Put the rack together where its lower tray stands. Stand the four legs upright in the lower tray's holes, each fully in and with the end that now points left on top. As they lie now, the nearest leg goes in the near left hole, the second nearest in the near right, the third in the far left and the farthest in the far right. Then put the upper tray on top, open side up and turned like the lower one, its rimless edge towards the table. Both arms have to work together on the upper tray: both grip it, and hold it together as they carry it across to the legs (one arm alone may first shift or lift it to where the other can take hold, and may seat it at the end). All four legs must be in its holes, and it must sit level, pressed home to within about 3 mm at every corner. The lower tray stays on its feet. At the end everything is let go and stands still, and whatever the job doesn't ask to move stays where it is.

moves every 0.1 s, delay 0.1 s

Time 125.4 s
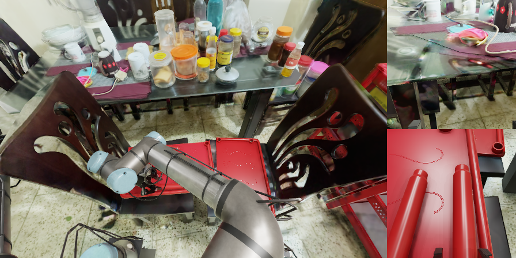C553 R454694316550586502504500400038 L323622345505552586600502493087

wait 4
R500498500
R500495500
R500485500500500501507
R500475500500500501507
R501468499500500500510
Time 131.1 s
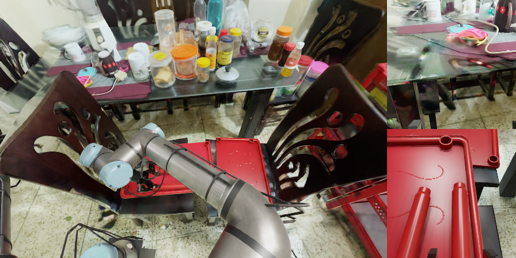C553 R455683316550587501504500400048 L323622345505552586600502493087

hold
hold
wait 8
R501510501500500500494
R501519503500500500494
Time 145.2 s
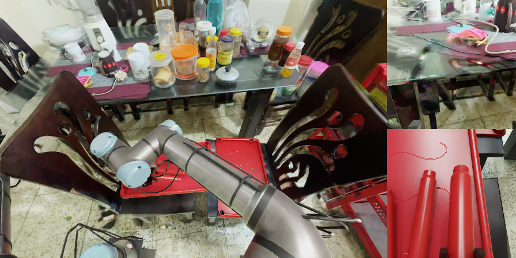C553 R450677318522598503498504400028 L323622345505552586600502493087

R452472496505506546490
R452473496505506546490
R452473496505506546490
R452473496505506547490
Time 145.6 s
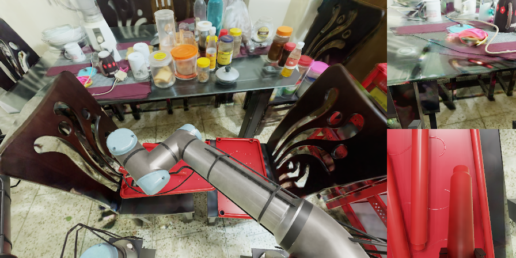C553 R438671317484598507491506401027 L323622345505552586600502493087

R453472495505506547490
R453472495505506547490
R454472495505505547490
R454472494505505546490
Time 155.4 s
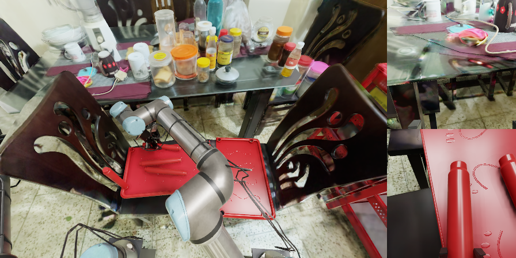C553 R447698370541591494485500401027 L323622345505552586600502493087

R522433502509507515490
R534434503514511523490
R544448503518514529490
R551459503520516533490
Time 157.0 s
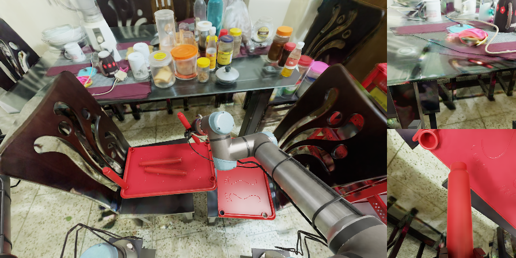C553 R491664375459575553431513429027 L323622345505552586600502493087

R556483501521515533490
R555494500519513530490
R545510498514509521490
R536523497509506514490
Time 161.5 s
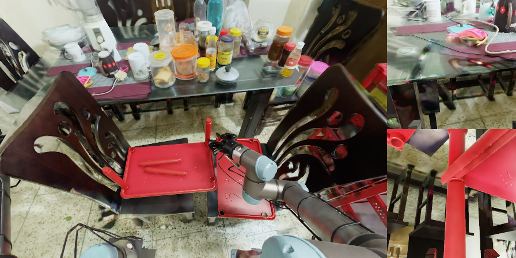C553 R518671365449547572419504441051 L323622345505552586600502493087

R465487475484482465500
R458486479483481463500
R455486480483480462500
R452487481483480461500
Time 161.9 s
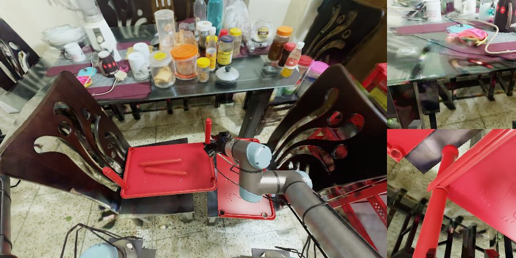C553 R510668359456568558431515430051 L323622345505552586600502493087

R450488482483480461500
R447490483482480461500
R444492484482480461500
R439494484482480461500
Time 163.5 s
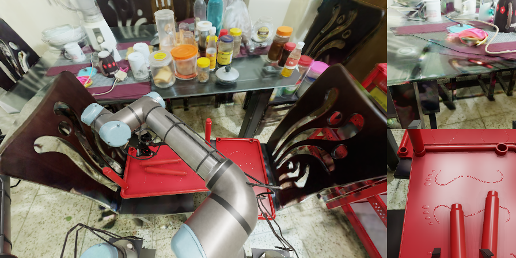C553 R449669347546588505507502400041 L323622345505552586600502493087

R494500498499498497500
R497500499
hold
hold
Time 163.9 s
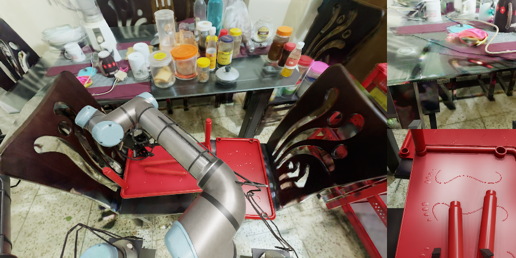C553 R447670346550587504509500400041 L323622345505552586600502493087

hold
hold
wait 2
R503508501
R505517501
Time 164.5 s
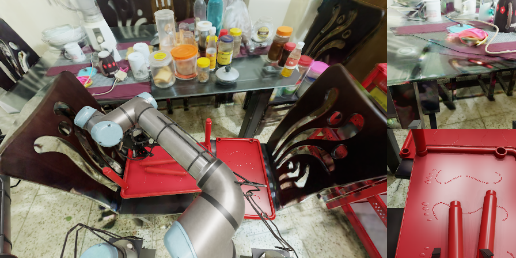C553 R446670346550586504509500400041 L323622345505552586600502493087

R510534502
R514548504
R515559504
R516566504
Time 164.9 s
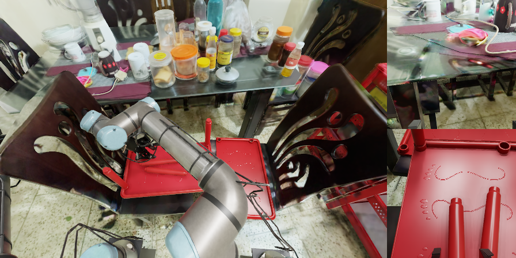C553 R448677347550586504509500400041 L323622345505552586600502493087

R513561503
R510554502
R506545501
R504538501
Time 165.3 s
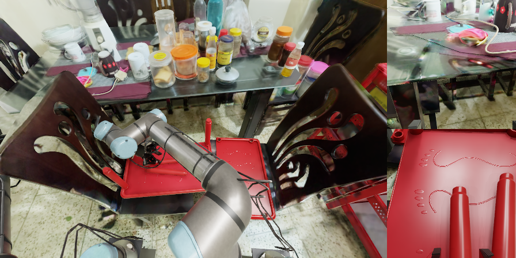C553 R451692348550587504509500400041 L323622345505552586600502493087

R502527500
R501519500
R501512500
R501506500
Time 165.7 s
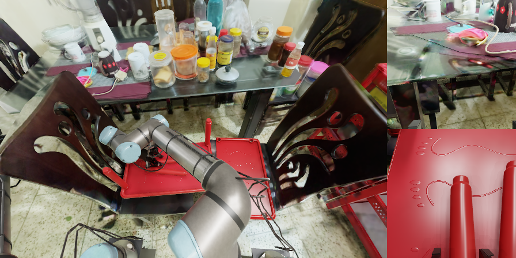C553 R452699348550587505509500400041 L323622345505552586600502493087

R501503499500501499472
R501501497500501499472
R501500498500501499460
R501499498500500500460
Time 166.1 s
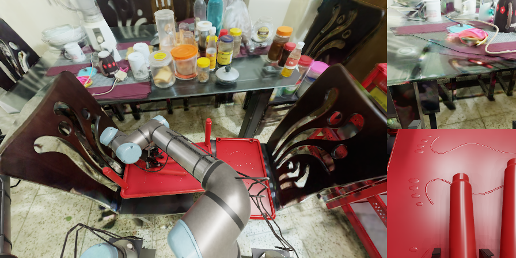C553 R452700347550586504509500400035 L323622345505552586600502493087

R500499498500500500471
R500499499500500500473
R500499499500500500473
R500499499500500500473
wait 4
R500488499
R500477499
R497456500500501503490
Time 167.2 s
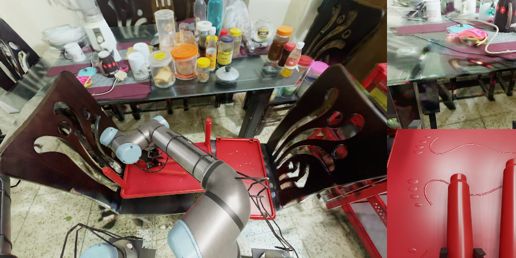C553 R452700347551586504509500400027 L323622345505552586600502493087

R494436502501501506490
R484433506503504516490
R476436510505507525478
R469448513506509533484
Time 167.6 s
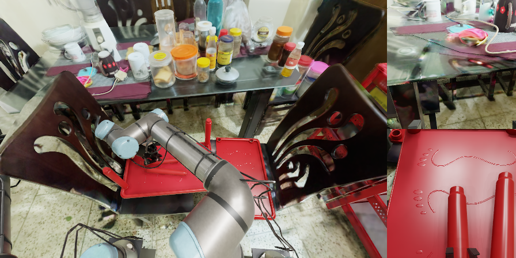C553 R451688348546589504507501400014 L323622345505552586600502493087

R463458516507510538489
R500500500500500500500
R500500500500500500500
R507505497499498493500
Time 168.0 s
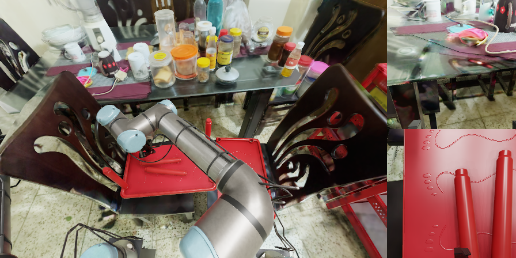C553 R445680350527596506500506400000 L323622345505552586600502493087

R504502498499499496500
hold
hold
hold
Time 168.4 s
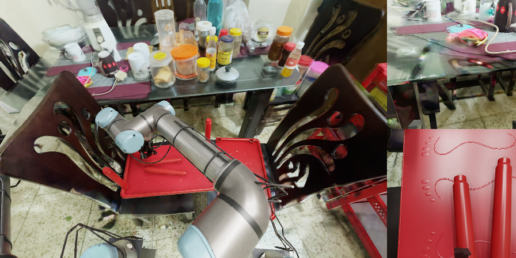C553 R446681350531595505502505400000 L323622345505552586600502493087

hold
R503505499500499496514
R507512498499497492514
R513524497498495485539
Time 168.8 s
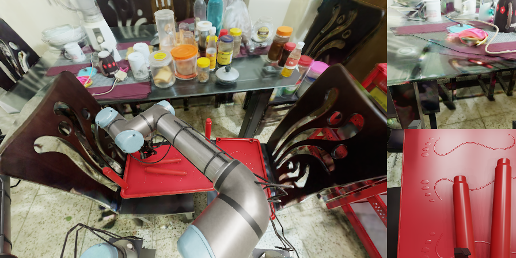C553 R446681349532595505502505400000 L323622345505552586600502493087

R519535495497494479539
R517541496497494481532
R514545497497495485529
R509543498498497490516
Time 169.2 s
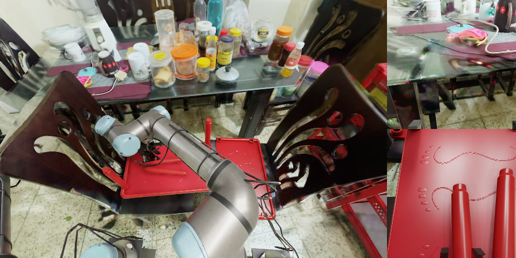C553 R450688349544589505507502400032 L323622345505552586600502493087

R505541498499498494500
R503531499499499497500
R502521499
R501512499
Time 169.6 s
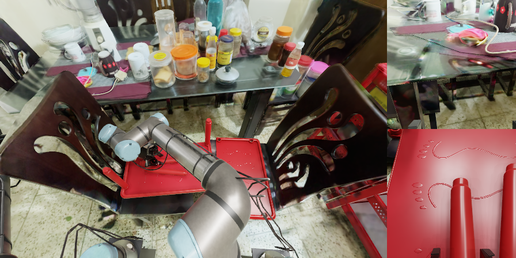C553 R452697348550587504509500400042 L323622345505552586600502493087

R501506500
R500503499500500500471
R500501497500500500471
R500500497500500500460
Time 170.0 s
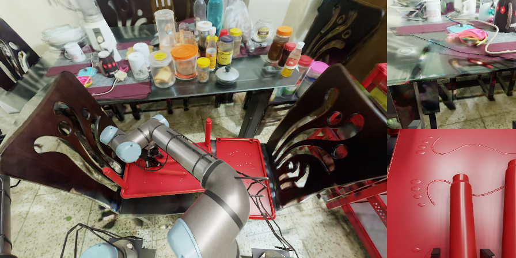C553 R452699348550586504509500400042 L323622345505552586600502493087

R500499498500500500460
R500498498501500500470
R500498499501500500473
R500498499501500500473
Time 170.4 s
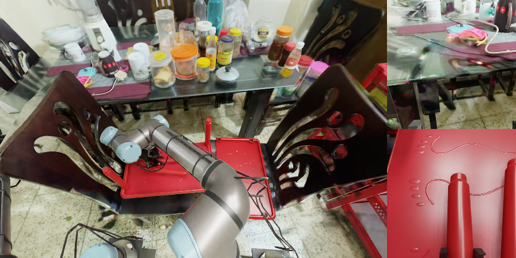C553 R452700348550586504509500400027 L323622345505552586600502493087

R500498499500500500473
R500498499
R500498499
R500498499
R500498499
R500487499
R500477500
R497455501501501503490
R494436502502501506490
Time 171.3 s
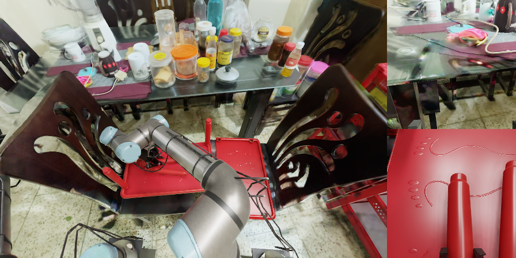C553 R452698347551586504509499400027 L323622345505552586600502493087

R485433506503504516490
R476436510505507525490
R469448513506509533490
R464458516507510538490
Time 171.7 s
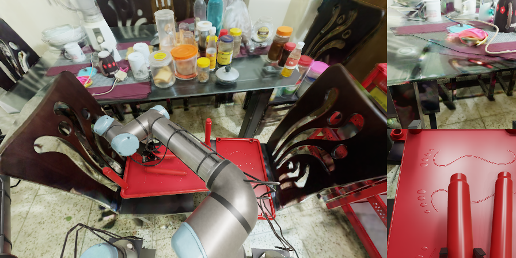C553 R449684349541591505506502400027 L323622345505552586600502493087

R461467516507510540490
R460471517508511541490
R459473517508511542490
R460474518508511542490
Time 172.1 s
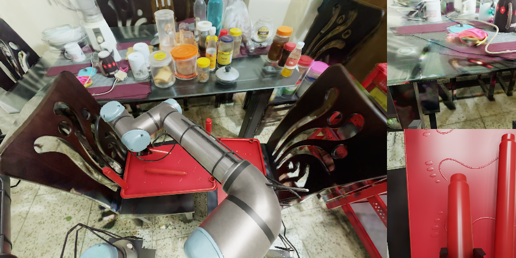C553 R440677353511599508495509400027 L323622345505552586600502493087

R460474517508511543490
R460474517508511543490
R460474517508511543490
R460473517508511542490
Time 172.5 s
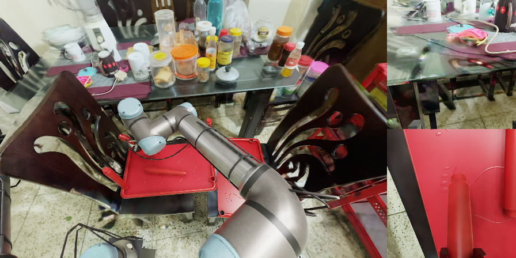C553 R430672357477596515482511402027 L323622345505552586600502493087

R461473517507511542490
R461473517507511542490
R462473516507511542490
R462473516508510542490
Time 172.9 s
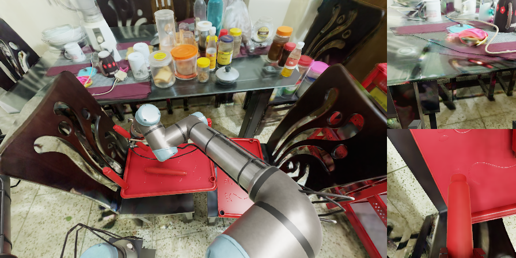C553 R420666362447581525469509405027 L323622345505552586600502493087

R463486514507509538490
R463499513506508534490
R468514509504506524490
R474524505502504515490
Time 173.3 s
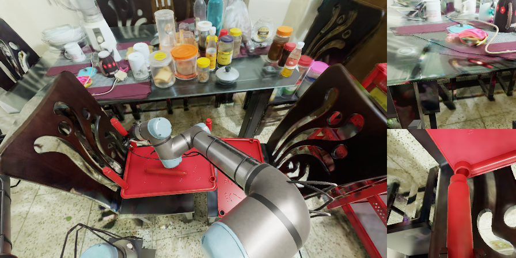C553 R411662366427559535459503409027 L323622345505552586600502493087

R482522502501502508490
R488517500500501504490
R494510500
R497505500
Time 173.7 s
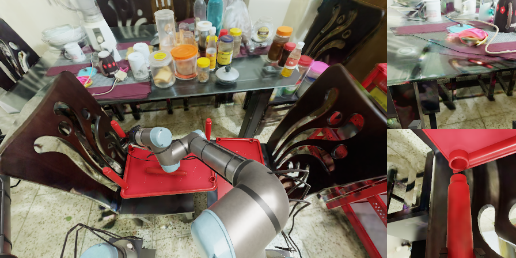C553 R406667367423551537457500410027 L323622345505552586600502493087

R498501500
hold
hold
hold
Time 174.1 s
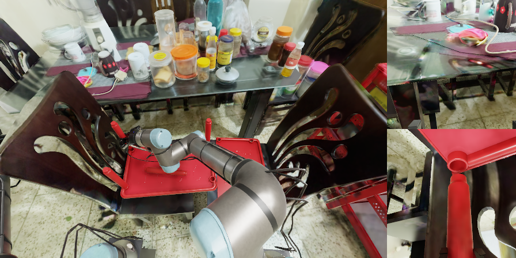C553 R405668367422551537457500410027 L323622345505552586600502493087

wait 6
R501505500
R501510500
R501514500
R501518500501500500490
R501517500
R501516500
R501514500
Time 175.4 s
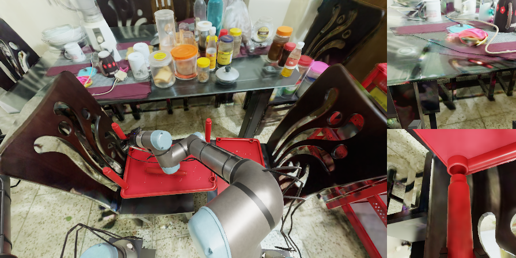C553 R405671367422551538457500410027 L323622345505552586600502493087

R500513499
R500511499
R500508499
R500506499
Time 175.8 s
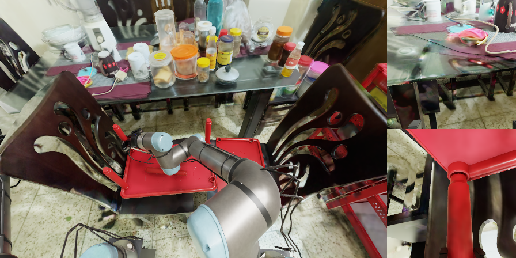C553 R405674367422550538456501410027 L323622345505552586600502493087

R500504500
R500503500
R500502500
hold
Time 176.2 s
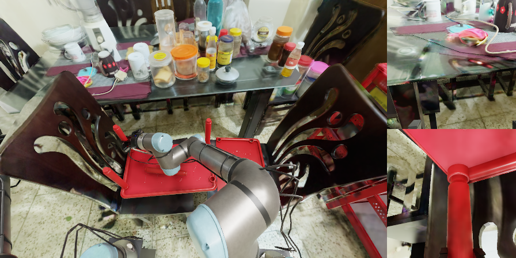C553 R405675367422550538456501410027 L323622345505552586600502493087

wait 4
R502502499
R503504499
R503506499
R503507499
